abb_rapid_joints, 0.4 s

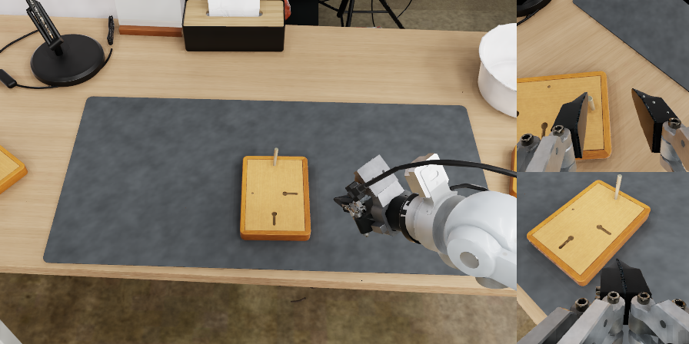R joints 30 35 -75 106 93 -23 10, 591 -97 102, 58 49 -65, 64 -76 0, 0. L joints -26 -21 72 -53 -64 12 52, 644 508 104, 62 -42 -66, -60 -80 -5, 40. Camera 78 17 841, 61 2 -79, 3 -100 0
T_ROB_R: MoveAbsJ [30.1,34.7,-74.6,105.9,93.0,-23.3,10.0], vmax, fine, tool0;
T_ROB_R: g_MoveTo 0.0;
T_ROB_L: MoveAbsJ [-26.5,-20.7,71.6,-53.0,-63.8,12.1,52.0], vmax, fine, tool0;
T_ROB_L: g_MoveTo 39.9;

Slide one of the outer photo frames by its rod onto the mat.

T_ROB_R: MoveAbsJ [31.7,35.0,-76.6,105.9,93.7,-22.4,9.9], vmax, fine, tool0;
T_ROB_L: MoveAbsJ [-26.1,-21.0,72.0,-50.4,-63.4,11.3,53.5], vmax, fine, tool0;
T_ROB_L: g_MoveTo 40.0;
